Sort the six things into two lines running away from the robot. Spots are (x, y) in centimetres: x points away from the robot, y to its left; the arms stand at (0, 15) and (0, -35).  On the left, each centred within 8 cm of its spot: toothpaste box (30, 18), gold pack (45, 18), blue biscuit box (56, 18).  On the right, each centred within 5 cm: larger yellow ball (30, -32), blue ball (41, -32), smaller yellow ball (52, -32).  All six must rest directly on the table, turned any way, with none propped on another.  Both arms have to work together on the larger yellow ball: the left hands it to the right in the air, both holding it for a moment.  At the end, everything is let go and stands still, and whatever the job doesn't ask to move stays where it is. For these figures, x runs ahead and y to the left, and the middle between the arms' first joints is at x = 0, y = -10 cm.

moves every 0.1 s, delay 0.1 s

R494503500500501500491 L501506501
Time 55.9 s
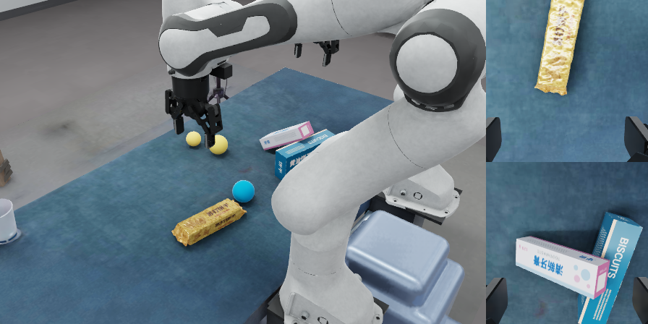C536 R553640561497600500579503438085e647557487 L477642461499600497577499436085e571557390

R488507501500503500491 L501513502500501500500
R471517502500507500494 L503532505500504500500
R456527502499512499500 L505550507501506500500
R438539502498516498500 L509571510501509499500
R427546504497518497500 L512584511501510499500
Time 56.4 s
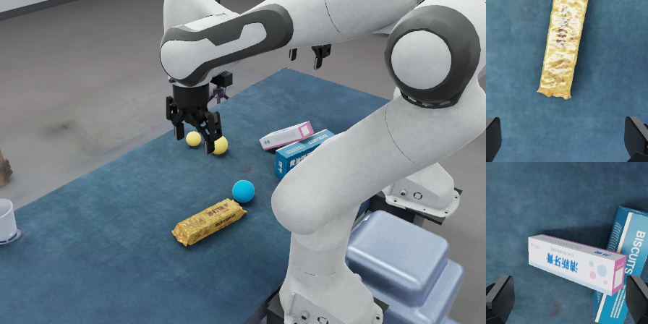C536 R546643562495600502574505433076e642555490 L477649462499600498576500434085e568556391

R419549505496519497500 L513590512501511498500
R415551507496520497500 L514592513501511498500
R413552508495521497500 L512582512500510498500
R413552509496521498500 L511573511500509498500
R413552510496521498500 L508554510500507498500
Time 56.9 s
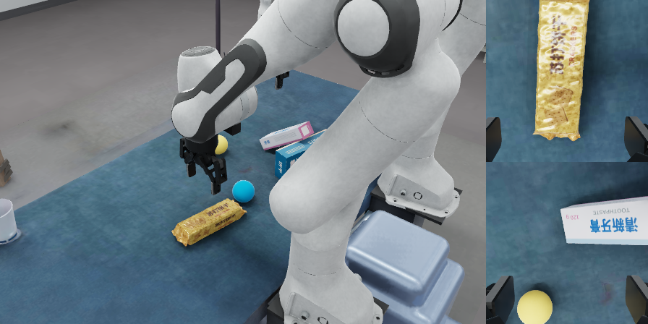C536 R520658562496600502557504418076e617549506 L480680466498600500567501426085e554551401

R414552512498521497500 L506539508500506498500
R414552512498521497500 L504523506501504499500
R413552511498521498500 L502512505
R412552510498521498500 L502505504
R412552510499521498500 L502502504
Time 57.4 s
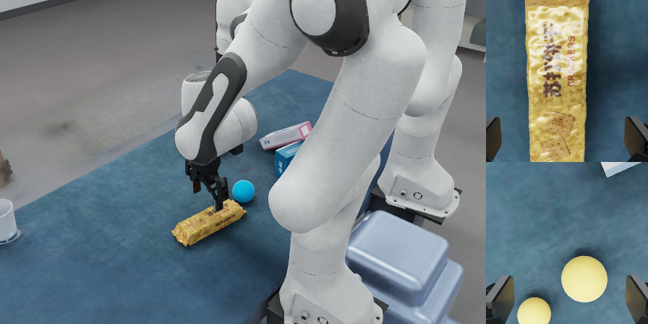C536 R492675565498600500535501406076e590556525 L481692467499600499564500423085e543549411

R419548510500519498500 L502501503
R427544510500517498500 L503501503
R445534510500513497500 L503501502
R460525509500510497500 L502501502
R476514508501506497500 L502501501
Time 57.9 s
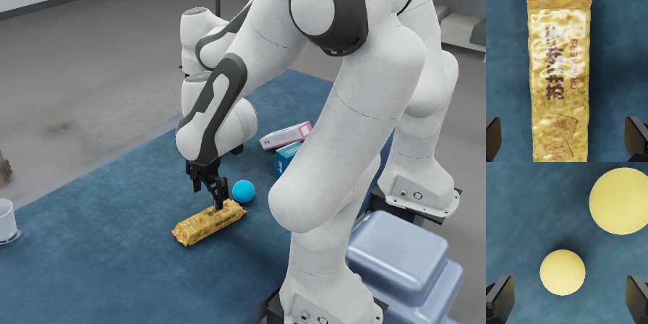C536 R467689566498600499515499401076e569570535 L482692468499600500563500422085e543549411

R486507507501504498500 L501502500
R493503505501502498500
R496502504501502497500
R498502503501502497500
R498503502501501497500
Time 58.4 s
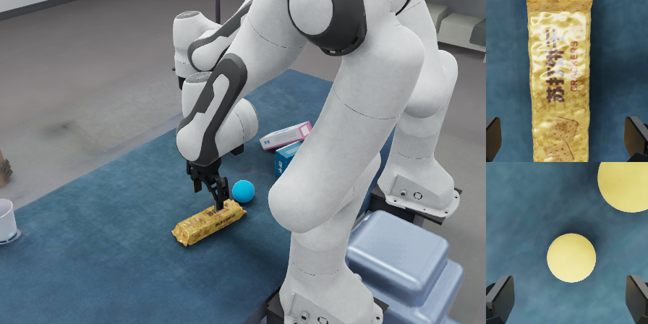C536 R463691567498600499512499401076e565575536 L482692468500600500563500422085e542549411

R497503502
R497503501
R498502501
hold
hold
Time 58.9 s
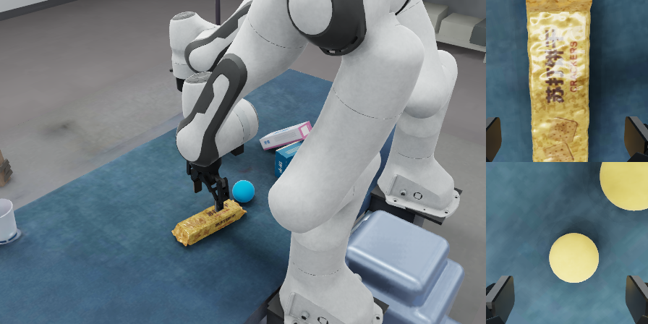C536 R462692567501600500511500401076e564576536 L482692468500600500563500422085e542549411

hold
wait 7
R502505498 L499505500
R502511496 L499511501
R502528495 L498528502
R502543495 L498543503
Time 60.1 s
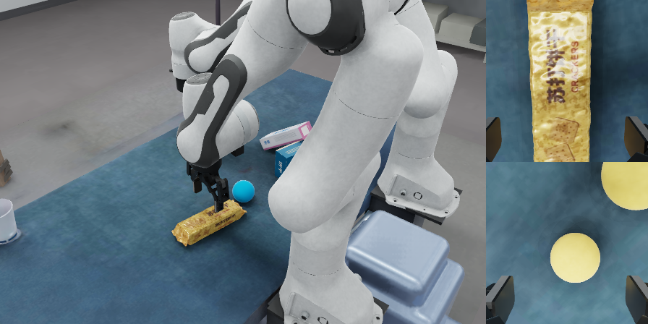C536 R462693567501600500511499401076e563577536 L482693469499600501563502422085e541549413

R500551497 L498550502
R498553499 L498553502498500498500
R497543500 L498544502498500498500
R496532501501501503500 L496535503498500498500
R494518502501501503500 L494522505
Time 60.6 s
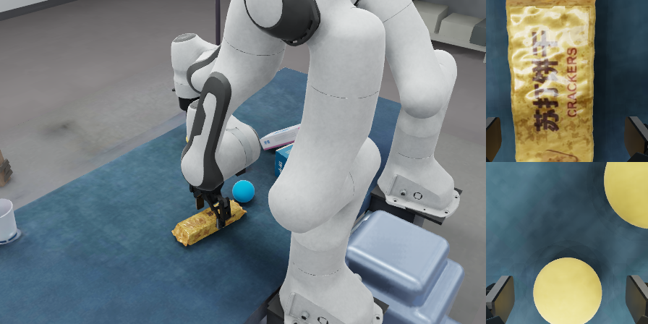C536 R464709566503600499512498401076e559583538 L483707468499600501562502422085e528551425

R494508502501501503500 L493512505
R494503502501501503460 L493506505499500499460
R494501502501501503460 L494503504499500500460
R494502502501501502460 L495502503499500500460
R495502502501501502460 L495503502499500500460
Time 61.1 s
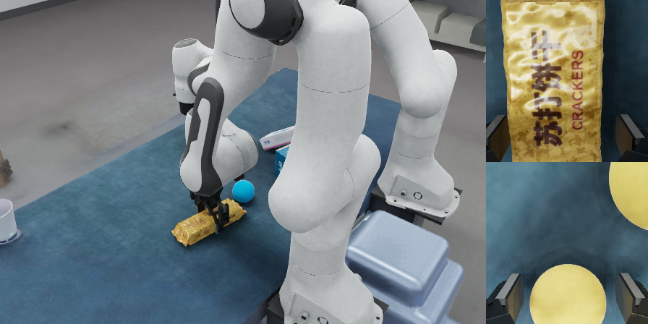C536 R463711566502600499511499401058e558584538 L482711469500600501562501422068e523553429

R496502501501501502460 L496503502499500499460
R497502501501500501460 L497503501499499499460
R498503500501500501464 L498502500499499499460
R500503500500500500464 L500502499499500499460
R500502500500500500464 L501502499499500499460
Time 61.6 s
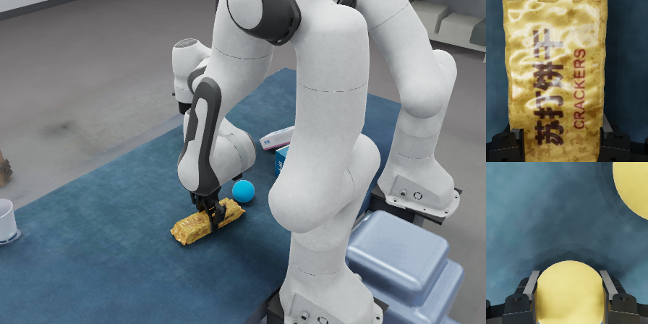C536 R462711566500600500511500401036e558585538 L481711470499600501562501422042e522553430

L501502499499500499460
L501502499
L501502499
L501502499
L501502499
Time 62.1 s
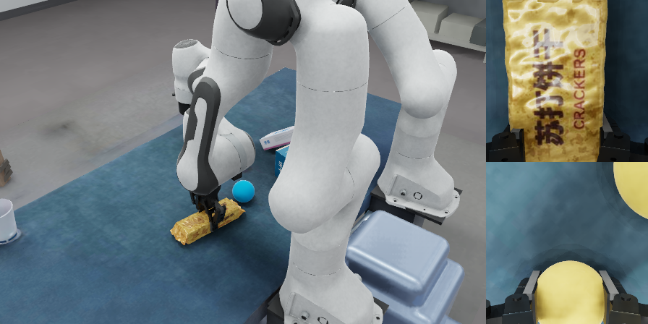C536 R462712566500600500511500401036e558584538 L481711470500600500562500422041e522553430

L501502499
L501502499
R501492500 L501495499
R501484500 L501488499
R505461502 L496469500500499500490
R511439503 L491451501500498500490
R533428509 L469443506501494501490
R556426515 L451440510502490502490
R583448520 L435457512502487503490
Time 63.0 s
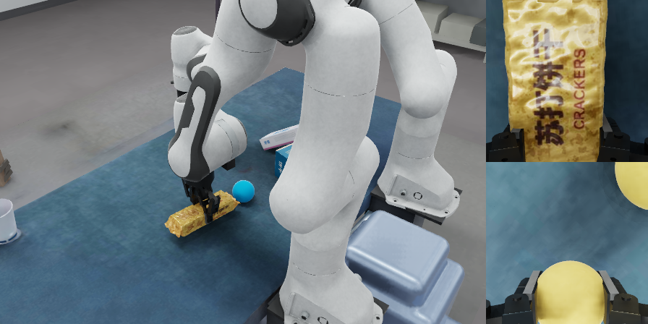C536 R462700569499600502510502401036e562579537 L476703471502600498565497424041e526551426

R603470523497499498490 L427477513502485502490
R612495523497498498490 L436503512501487501490
R611511521497498500490 L448524511500490499490
R597523515498498501490 L468536510500494499490
R584530510498498502490 L481539510500496499490
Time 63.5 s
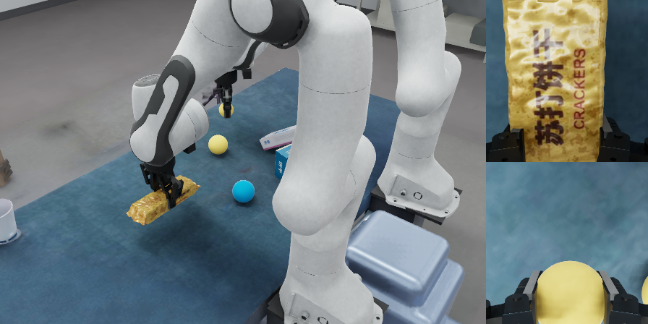C536 R493693583502600502509502400036e578565536 L452698473500600500576500435041e520553427

R560531502498498502490 L490532509
R540531497498498502490 L494523508
R522525494498498502490 L495512507503499502490
R511523493498498502490 L496505507503499503490
R505518495499498502490 L496500507503499503490
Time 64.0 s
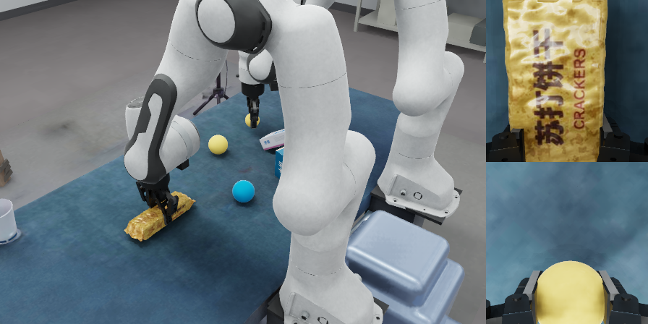C536 R512706586502600501509501400036e582564539 L449711474502600497577497437041e508559435

R504515496 L497499507503499503490
R504511497 L498499506503499502490
R505508497 L498499506503499502490
R505504498 L500499504503499502540
R505502498 L502499503503499502540
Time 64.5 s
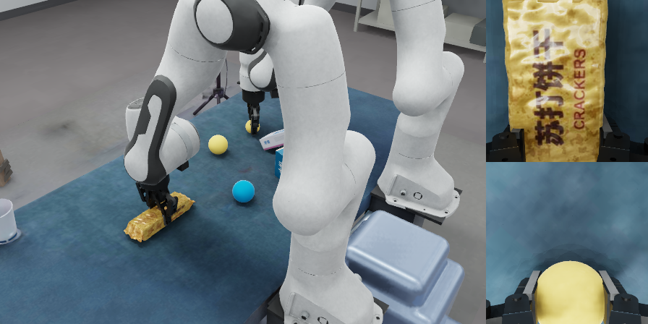C536 R512711585501600501509501400036e580566541 L449711474502600498577497437041e508560435

R506500497499498501540 L502499503503499502540
R508500495499498501540 L503498503502499502537
R508500495499498501540 L502496503503499502528
R508500495499498501532 L502495503503499502520
R508499496499498501523 L501495504503499502512
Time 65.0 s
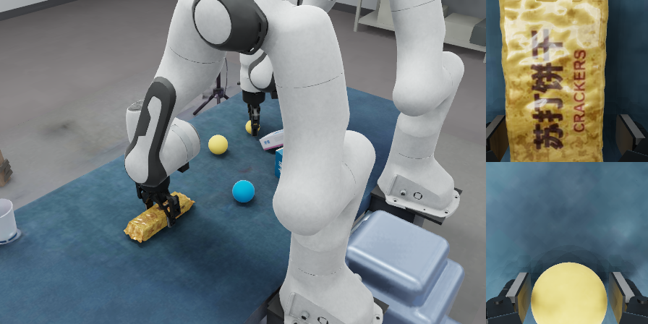C536 R512711585501600501509501400058e579566541 L449712474502600498578497437078e507560436

R507499496499498501515 L502495503503499502500
R506498497499498501506 L503495503
R505497498 L504495502
R504496499 L504495501
R502495499 L503495500
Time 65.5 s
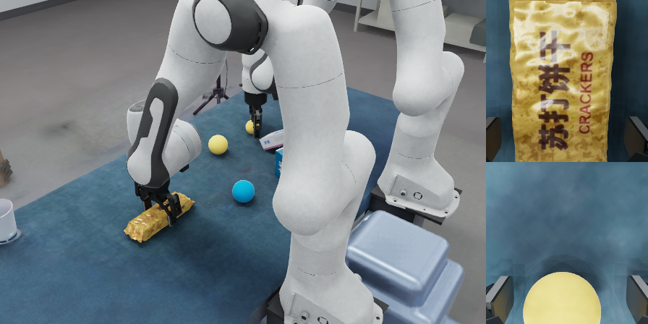C536 R514712584500600500511500401077e580566541 L449712475500600500579500439085e507560436

R501496499 L502496500
R500498499 L501497499
hold
hold
hold
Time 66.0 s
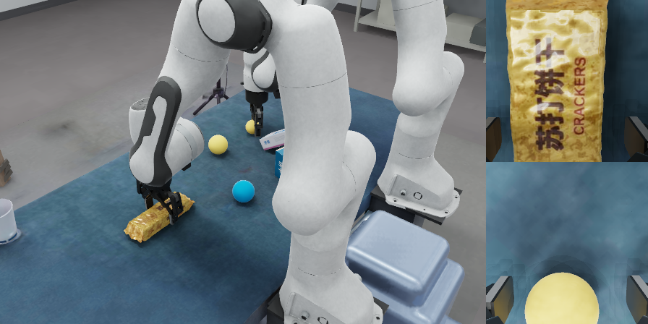C536 R514711584500600500511500401077e581565540 L450711475500600501578501438085e509559435

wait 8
R499493501 L500493500
R500485500 L500485500
R507463507500499499508 L507466507499497499500
R514442513500498499508 L514449513498493498500
R530428527500495499506 L531443529497485498500
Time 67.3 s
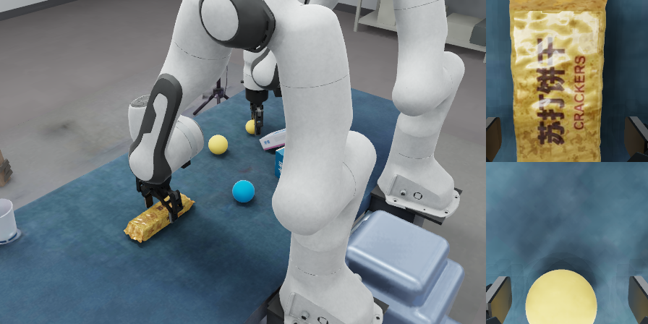C536 R515708584500600500511500401082e583563539 L450708476500600500579500438085e511558434

R544421537501492500500 L544444542496478497500
R558427545501490500500 L554457551494473497500
R568435548500489500500 L559469554492471497500
R572445548500488499500 L559480554491469497500
R572450548500487499500 L556486554491468497500
